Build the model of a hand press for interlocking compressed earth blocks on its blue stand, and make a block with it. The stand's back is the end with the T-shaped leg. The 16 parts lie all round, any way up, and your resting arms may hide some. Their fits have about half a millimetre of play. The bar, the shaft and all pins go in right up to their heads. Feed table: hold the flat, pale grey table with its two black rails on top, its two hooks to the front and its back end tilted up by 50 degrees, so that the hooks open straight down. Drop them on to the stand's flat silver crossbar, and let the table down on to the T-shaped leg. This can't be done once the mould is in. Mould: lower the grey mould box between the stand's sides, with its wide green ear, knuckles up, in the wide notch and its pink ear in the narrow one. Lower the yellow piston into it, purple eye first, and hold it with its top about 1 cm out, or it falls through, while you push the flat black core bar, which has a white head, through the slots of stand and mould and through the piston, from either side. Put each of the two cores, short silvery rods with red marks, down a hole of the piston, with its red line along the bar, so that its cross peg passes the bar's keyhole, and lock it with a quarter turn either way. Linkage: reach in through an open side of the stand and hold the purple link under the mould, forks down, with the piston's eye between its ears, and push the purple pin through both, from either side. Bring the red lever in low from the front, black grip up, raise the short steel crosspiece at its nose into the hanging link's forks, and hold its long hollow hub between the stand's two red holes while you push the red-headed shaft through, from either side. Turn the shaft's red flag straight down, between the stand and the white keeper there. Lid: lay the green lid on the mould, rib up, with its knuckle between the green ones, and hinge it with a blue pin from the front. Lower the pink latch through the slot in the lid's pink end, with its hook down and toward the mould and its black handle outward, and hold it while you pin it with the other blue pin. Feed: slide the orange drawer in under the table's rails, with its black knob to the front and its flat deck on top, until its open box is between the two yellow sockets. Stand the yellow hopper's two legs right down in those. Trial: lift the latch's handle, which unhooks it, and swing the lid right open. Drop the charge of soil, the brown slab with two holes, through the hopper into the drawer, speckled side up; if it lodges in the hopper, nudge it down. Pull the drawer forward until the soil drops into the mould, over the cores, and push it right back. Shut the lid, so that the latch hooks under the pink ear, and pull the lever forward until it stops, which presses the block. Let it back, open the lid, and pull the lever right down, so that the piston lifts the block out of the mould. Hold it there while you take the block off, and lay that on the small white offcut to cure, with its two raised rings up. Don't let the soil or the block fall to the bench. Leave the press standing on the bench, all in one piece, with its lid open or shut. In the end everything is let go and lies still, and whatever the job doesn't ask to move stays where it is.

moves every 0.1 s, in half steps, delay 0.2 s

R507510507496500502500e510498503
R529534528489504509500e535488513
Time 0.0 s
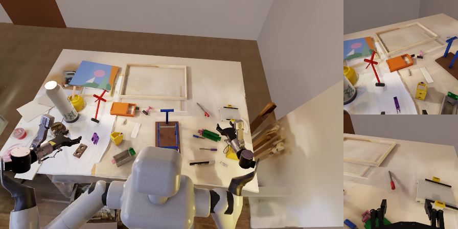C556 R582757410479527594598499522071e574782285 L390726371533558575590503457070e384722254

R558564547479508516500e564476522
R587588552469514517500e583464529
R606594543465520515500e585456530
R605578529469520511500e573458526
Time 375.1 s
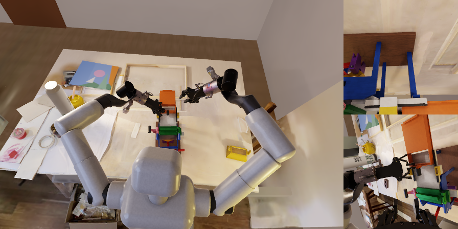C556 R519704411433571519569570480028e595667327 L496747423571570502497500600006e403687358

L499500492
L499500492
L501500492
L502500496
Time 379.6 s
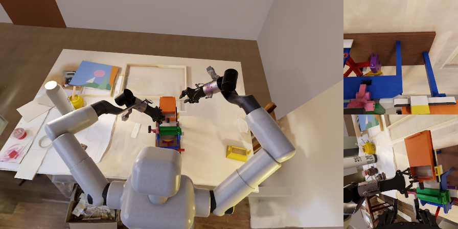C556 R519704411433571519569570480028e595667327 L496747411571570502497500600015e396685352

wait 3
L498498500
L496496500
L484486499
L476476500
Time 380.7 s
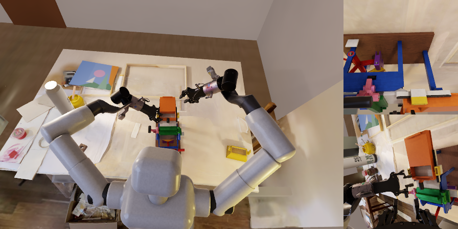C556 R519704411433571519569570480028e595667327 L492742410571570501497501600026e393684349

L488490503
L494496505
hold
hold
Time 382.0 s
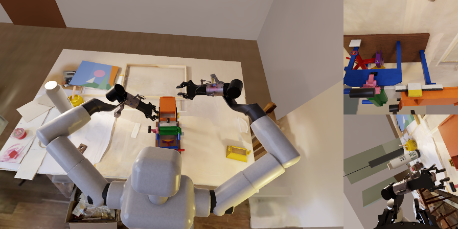C556 R513691416409530528514588454028e606680325 L488738410571570502497500600026e391683347

R633484568451558577500e555588447
R658518562446560571500e548584433
R673552546443558561500e539578424
R675582526444558551500e531570417
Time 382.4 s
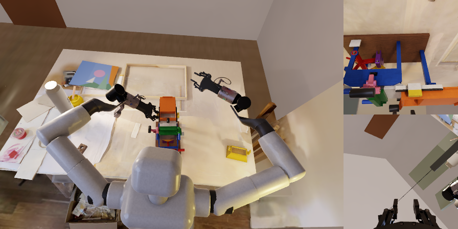C556 R534683430420494560448558437028e617696317 L488738410571570502497500600026e391683347

R669604503446556543500e522558410
R653620478445548535500e514544408
R633622458448542527500e506532413
R612612446453538518500e501524418
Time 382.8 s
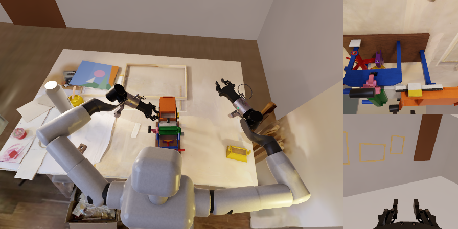C556 R565697435450498587414514451028e622708303 L488738410571570502497500600026e391683347

R587598440459530512500e497514428
R565578442467522509500e495506440
R546560452474516504500e494502454
R527538469486510501500e495500472
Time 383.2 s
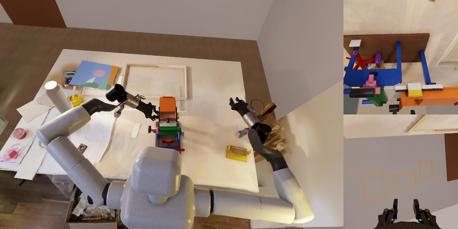C556 R590721424475526593404485478028e623714286 L488738410571570502497500600026e391683347

R509514487496504500500e499500488
R502504496
hold
hold
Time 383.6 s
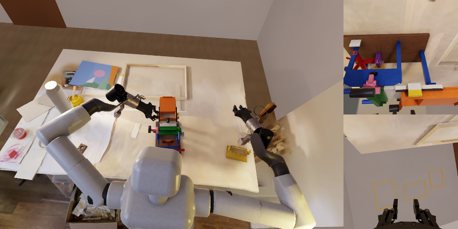C556 R595728419480534592403482485028e622714280 L488738410571570502497500600026e391683347

hold
R515520485490506501500e497500488
R547576442468518501500e492496461
R581634378443530495500e481486425
R596660321427534489500e471470406
R587642291422530483500e463454407
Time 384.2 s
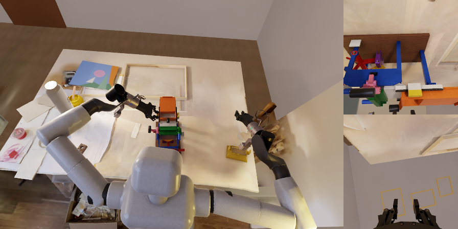C556 R601738411488548587402481497028e621713276 L488738410571570502497500600026e391683347

R566602303432522480500e463450425
R540556364454512484500e472460452
R517522440481504492500e488480481
R503504488
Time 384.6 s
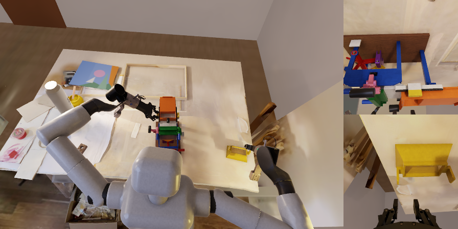C556 R616763374509584554402497521028e615706260 L488738410571570502497500600026e391683347

hold
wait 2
R500506504500500500496
R501512508
R503526514
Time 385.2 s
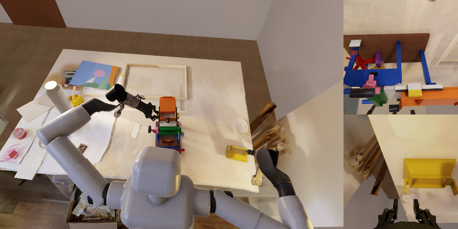C556 R617765369511586550403500522028e614704258 L488738410571570502497500600026e391683347

R504536518
R504542520
R504540518
R503534514
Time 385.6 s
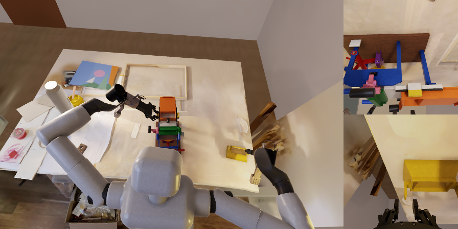C556 R618770373512586550403500523025e615704261 L488738410571570502497500600026e391683347

R503528512
R503518508500500500489
R501512506500500500489
R500508502498500500492
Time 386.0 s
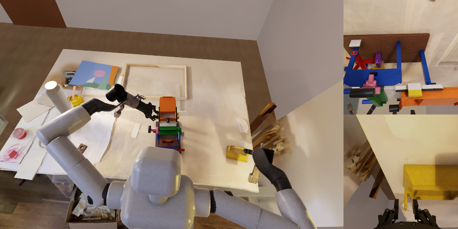C556 R619775375512586550403500522024e617705265 L488738410571570502497500600026e391683347

R502504500
R502502500500500500485
R502500500500500500485
R502500500500500500493
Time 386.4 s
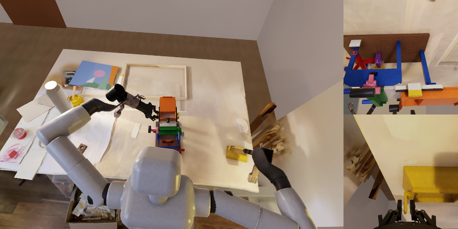C556 R619777376511586550403500522011e618705266 L488738410571570502497500600026e391683347

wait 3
R502498498
R502494498
R500478500
R500462502
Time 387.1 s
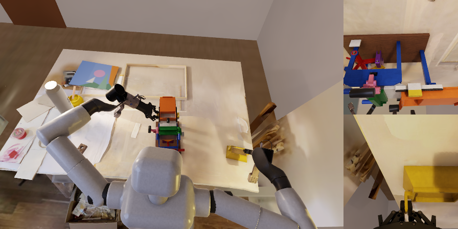C556 R619777376511586550403500522005e618705266 L488738410571570502497500600026e391683347

R502440504
R502424504
R505408506
R505400506
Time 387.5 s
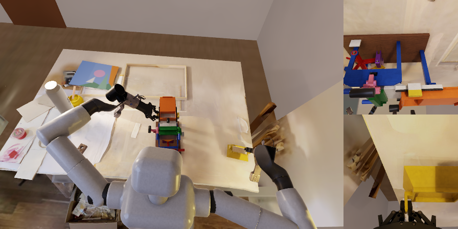C556 R618769375511587549402500522005e617705265 L488738410571570502497500600026e391683347

R503406506
R503416506
R502444504e501478506
R502462504e498478504
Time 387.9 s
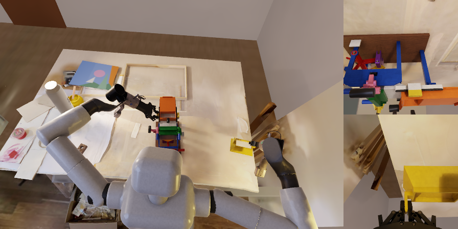C556 R619751375511586549403500522005e617705266 L488738410571570502497500600026e391683347

R502486500
R504494500
hold
hold
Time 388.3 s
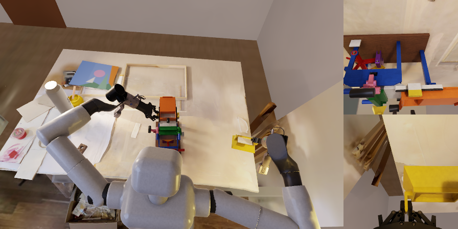C556 R619744376511586550403500522005e617702267 L488738410571570502497500600026e391683347

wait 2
R479504512501498508496e503502508
R419512541507490530496e511506527
R340514577511482559496e521516554
R272504597514476587496e526528582
R234472605514476607496e525542602
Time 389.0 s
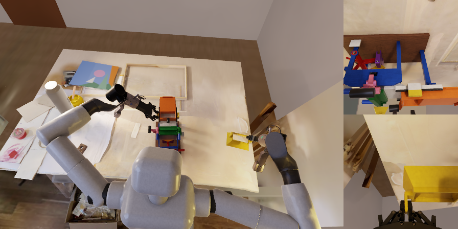C556 R612745379502585552402491520005e618703269 L488738410571570502497500600026e391683347

R230434599511482621496e518558613
R259400592508490630496e508570614
R312378591502500630496e496578609
R378390591493510623496e485588600
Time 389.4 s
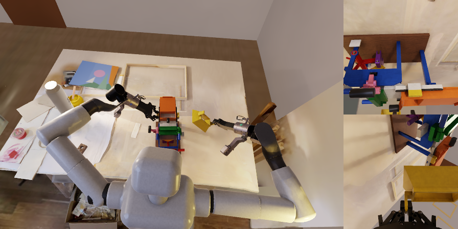C556 R556735402432547556444417502005e623713290 L488738410571570502497500600026e391683347

R434420590486516610496e476588585
R473452583482518590496e472578565
R494480569484518566496e472562547
R500496542489512537496e482540526
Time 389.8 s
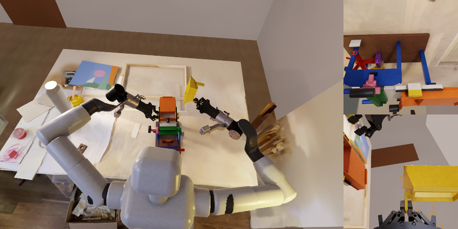C556 R534713421424485563525403506005e620728308 L488738410571570502497500600026e391683347

R499502516495504514496e493516511
hold
hold
hold
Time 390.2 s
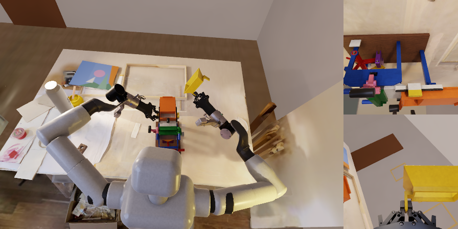C556 R534712429434472569547412510005e617735313 L488738410571570502497500600026e391683347

hold
R498496498
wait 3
L519480508503498494500e502500504
L569426530512492477500e513502515
L625356549518486456500e527504528
L649304549517482442500e537506537
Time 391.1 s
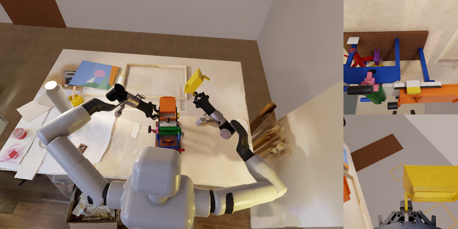C556 R534711428434472569547412510005e617735313 L491734412574567505494499600026e392683348

L638290538508482439500e542508538
L604316523501486448500e537510535
L563380510499492466500e526508524
L526452504499496486500e511506511
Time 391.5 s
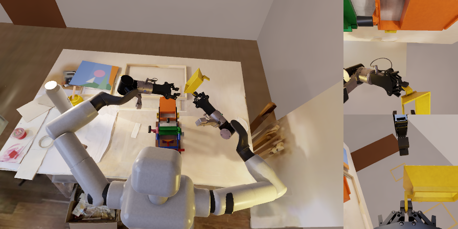C556 R534711428434472569547412510005e617735313 L514701421590538520481494598026e398684353

L506492501
hold
hold
hold
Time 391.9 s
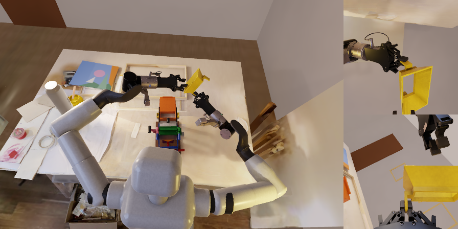C556 R534711428434472569547412510005e617735313 L522686423594525524476498597026e401685356

L508502501
L514504503
L520506504
L520504504
L520504504
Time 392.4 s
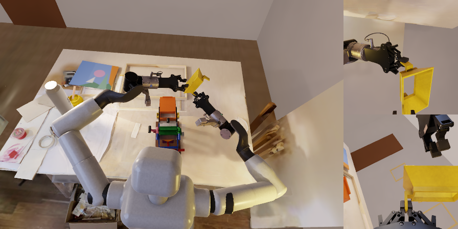C556 R534711428434472569547412510005e617735313 L524687423594525524476498597026e402685357

L520502504
L514502503
L512502503
L512502505
